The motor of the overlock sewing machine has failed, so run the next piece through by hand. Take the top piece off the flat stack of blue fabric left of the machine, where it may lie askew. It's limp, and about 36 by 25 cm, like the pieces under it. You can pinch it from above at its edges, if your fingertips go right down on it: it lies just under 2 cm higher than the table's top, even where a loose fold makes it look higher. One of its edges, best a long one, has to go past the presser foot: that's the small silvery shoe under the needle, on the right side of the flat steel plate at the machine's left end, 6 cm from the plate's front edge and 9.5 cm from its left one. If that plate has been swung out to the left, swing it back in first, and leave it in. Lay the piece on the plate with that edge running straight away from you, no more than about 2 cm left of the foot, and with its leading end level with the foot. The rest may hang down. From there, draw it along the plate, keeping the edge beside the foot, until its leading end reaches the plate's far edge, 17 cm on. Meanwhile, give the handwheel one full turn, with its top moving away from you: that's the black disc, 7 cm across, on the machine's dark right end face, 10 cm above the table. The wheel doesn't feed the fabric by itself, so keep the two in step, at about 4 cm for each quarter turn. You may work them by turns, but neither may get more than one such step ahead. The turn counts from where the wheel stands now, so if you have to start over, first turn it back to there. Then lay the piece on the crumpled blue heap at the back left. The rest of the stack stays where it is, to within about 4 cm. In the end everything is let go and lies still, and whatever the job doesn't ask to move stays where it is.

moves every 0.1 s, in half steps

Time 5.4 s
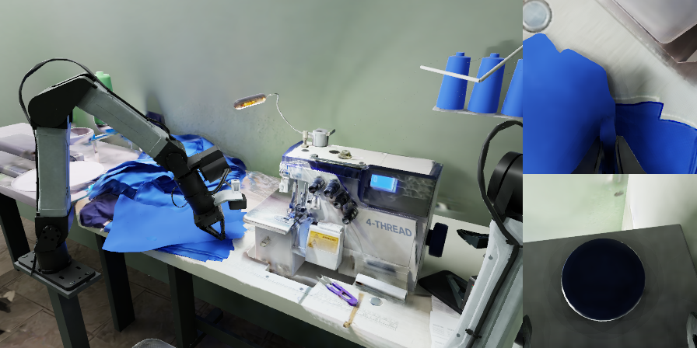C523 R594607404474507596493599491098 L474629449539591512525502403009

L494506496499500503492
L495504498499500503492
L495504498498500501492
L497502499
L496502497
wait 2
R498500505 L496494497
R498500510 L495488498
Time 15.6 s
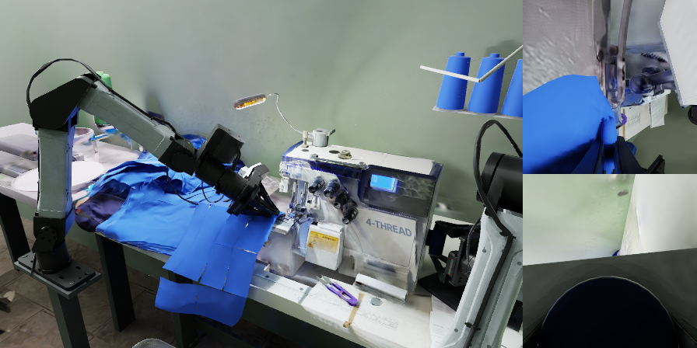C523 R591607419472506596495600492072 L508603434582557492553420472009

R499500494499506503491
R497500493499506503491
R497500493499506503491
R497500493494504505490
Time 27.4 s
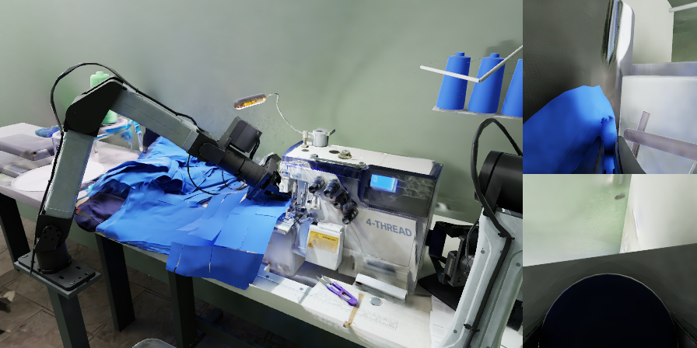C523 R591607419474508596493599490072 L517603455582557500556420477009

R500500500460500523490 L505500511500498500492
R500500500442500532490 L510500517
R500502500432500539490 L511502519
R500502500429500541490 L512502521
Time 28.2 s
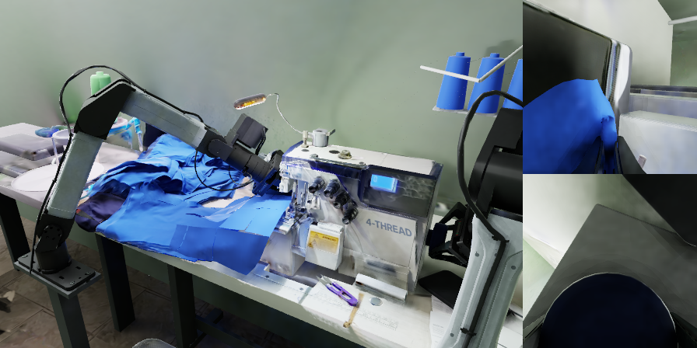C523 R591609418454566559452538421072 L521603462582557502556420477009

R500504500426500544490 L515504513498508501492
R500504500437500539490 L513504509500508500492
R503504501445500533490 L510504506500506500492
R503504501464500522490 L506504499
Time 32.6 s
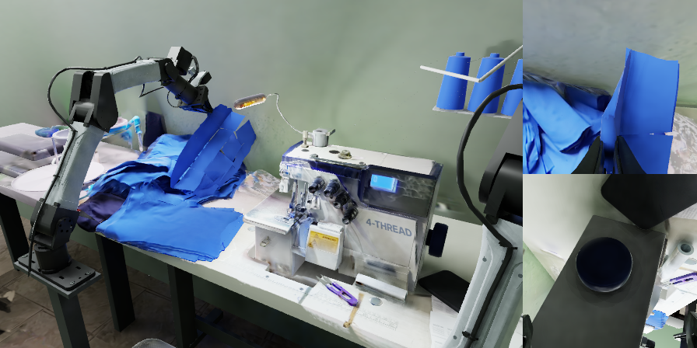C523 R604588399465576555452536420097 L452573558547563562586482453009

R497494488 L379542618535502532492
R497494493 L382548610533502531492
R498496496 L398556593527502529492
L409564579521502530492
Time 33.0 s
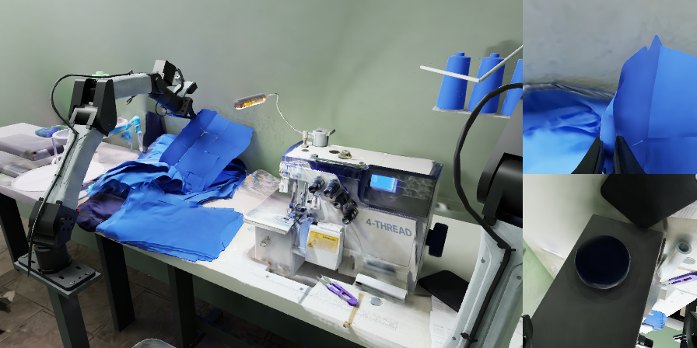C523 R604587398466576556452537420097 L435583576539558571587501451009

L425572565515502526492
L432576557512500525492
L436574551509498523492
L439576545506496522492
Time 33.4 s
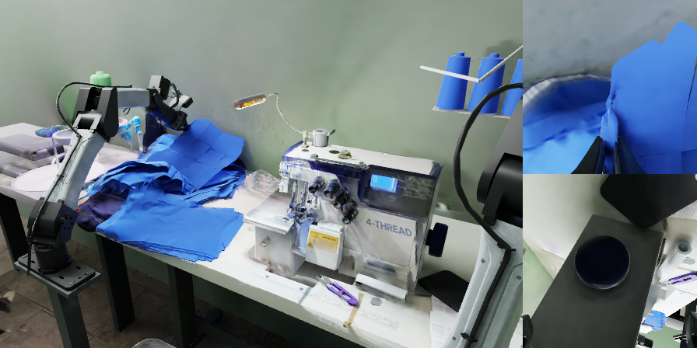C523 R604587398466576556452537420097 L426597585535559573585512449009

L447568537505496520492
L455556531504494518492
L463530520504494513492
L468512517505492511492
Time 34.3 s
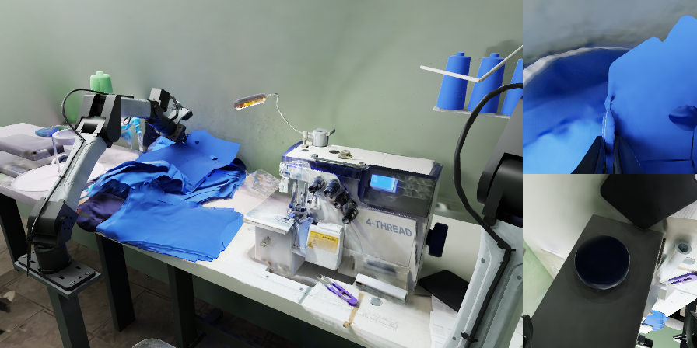C523 R604587398466576556452537420097 L424607588533562572583517447009

L471496514505490506492
L472498511504490505492
L476498509504492503492
L484502503
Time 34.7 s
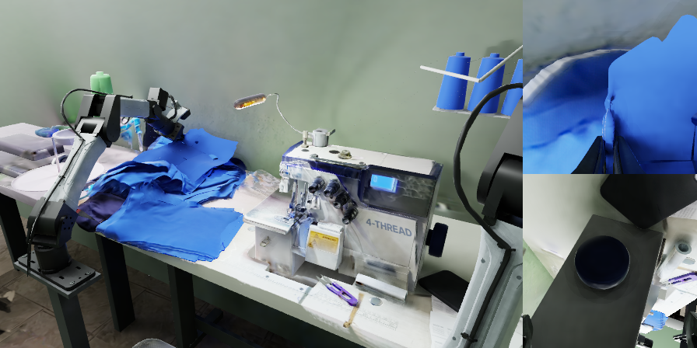C523 R604587398466576556452537420097 L421606590529560574585520451009

L493504499
L498506496
L500506496
L502506495
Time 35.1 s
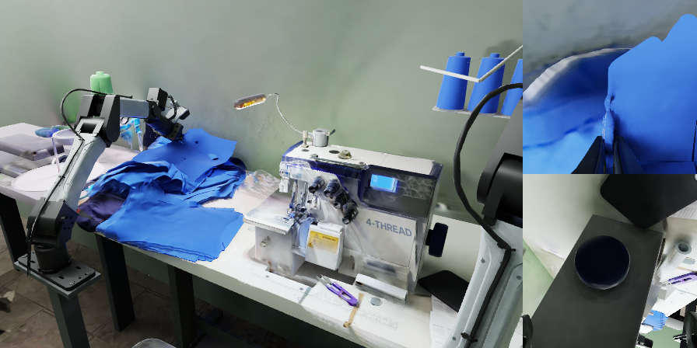C523 R604587398466576556452537420097 L420606590528560575585521451009

L502504495
L502504495
L500500496
L503500496
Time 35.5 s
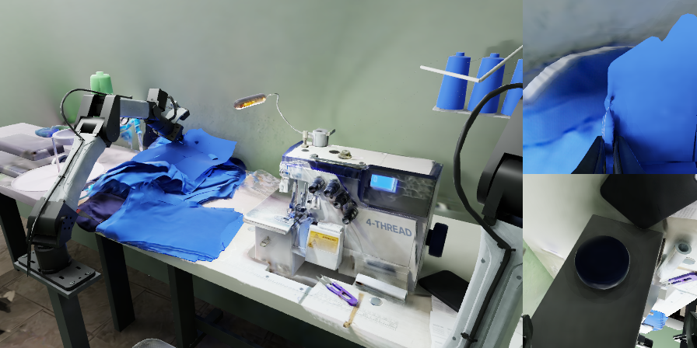C523 R604587398466576556452537420097 L420607590528560575585521451009

L503500496
hold
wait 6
L501498497498502501537
L502498499498502501537
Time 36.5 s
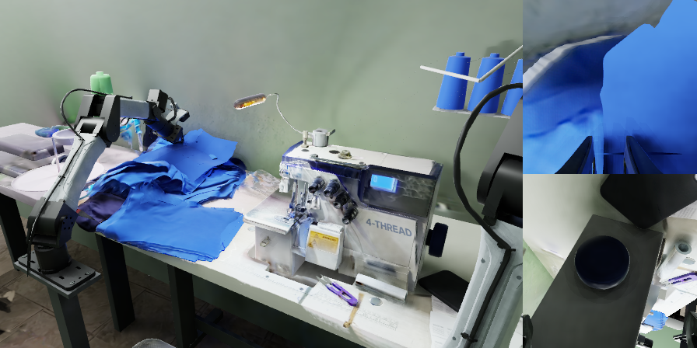C523 R604587398466576556452537420097 L420608589528562573585520451021

L502482504504502500524
L517474498505506497500
L512456488505506497500
L506436475505506497500
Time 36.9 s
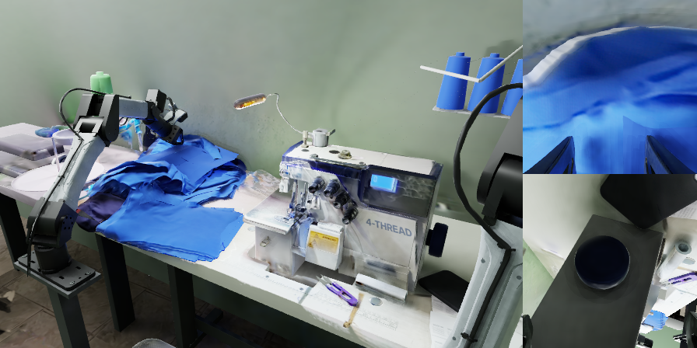C523 R604587398466576556452537420097 L417609588525564573586521453045

L501410460505506497500
L495388453509506496500
L493362448513504494500
L490350443514504493500
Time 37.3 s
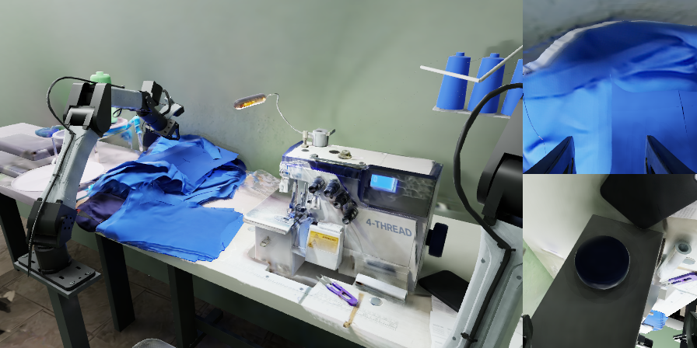C523 R604587398466576556452537420097 L416602580525566571585520451045

L486352434514504493500
L484360425513504494500
L486376429511504495500
L489388436513504494500
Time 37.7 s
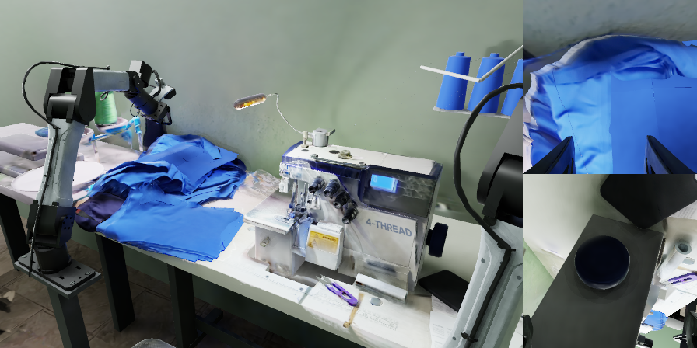C523 R604587398466576556452537420097 L413582567525564572585520452045

L495416458511504495500
L497440475509504496500
L500460491507504497500
L500470496507504497500
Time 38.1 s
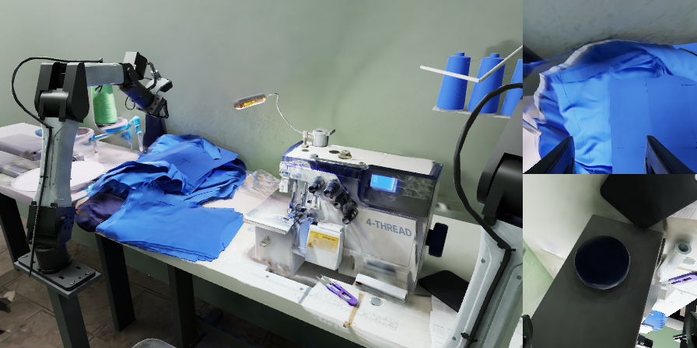C523 R604587398466576556452537420097 L412577563526564573585521452045

L501470497507504497500
L502466499509502496500
L501462502509502496500
L500462500509502496500
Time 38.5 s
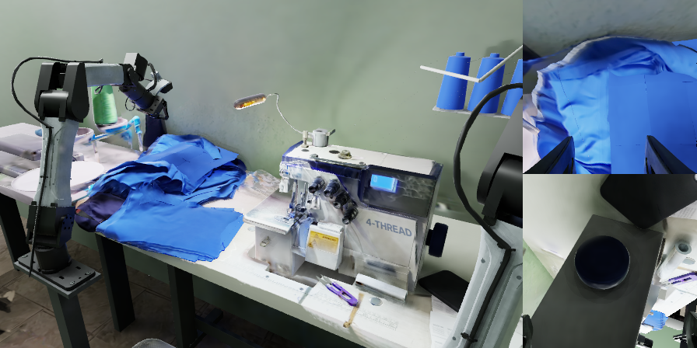C523 R604587398466576556452537420097 L412577562526564572585521451045

L501462502509502496500
L501464502509502496500
L504474503507502497500
L502484504
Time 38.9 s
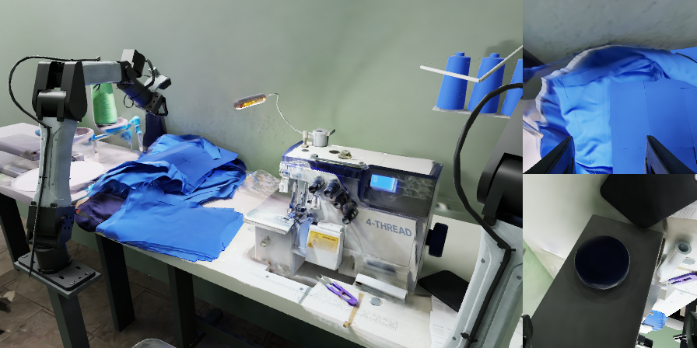C523 R604587398466576556452537420097 L412574562527562574585521451045

L502490504
L500492504
L500492504
L499496503
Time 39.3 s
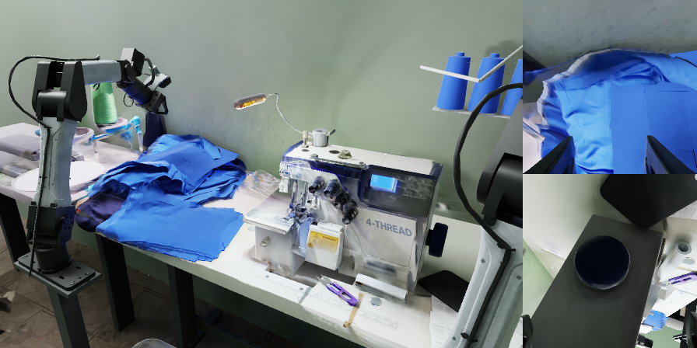C523 R604587398466576556452537420097 L412573562528561574585521451045

hold
hold
hold
hold
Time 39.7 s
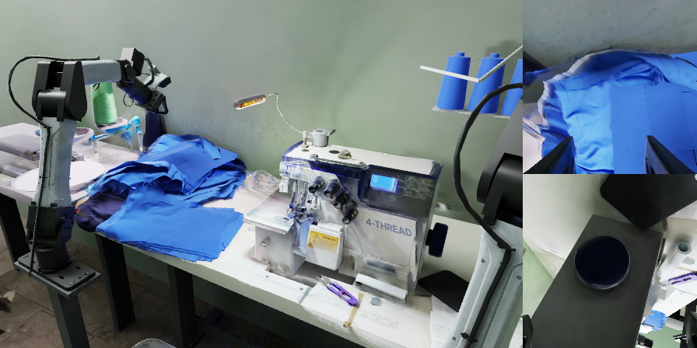C523 R604587398466576556452537420097 L412573562528561574585521451045

hold
hold
hold
hold
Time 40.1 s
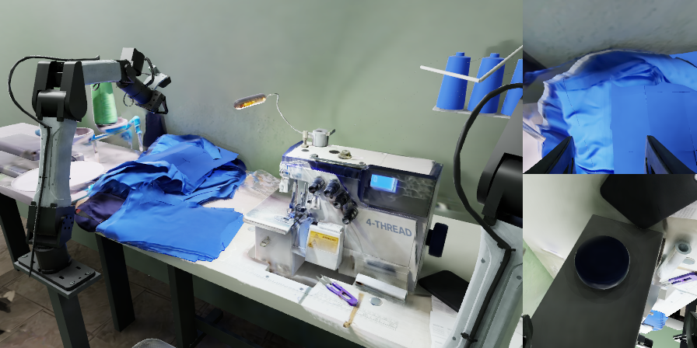C523 R604587398466576556452537420097 L412572562528561574585521451045

hold
hold
hold
hold
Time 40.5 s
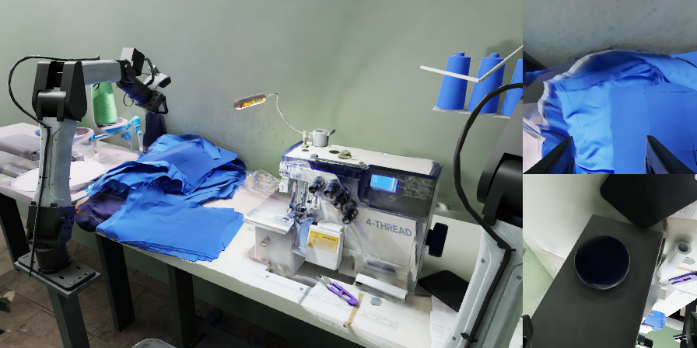C523 R604587398466576556452537420097 L412572562528561574585521451045

done
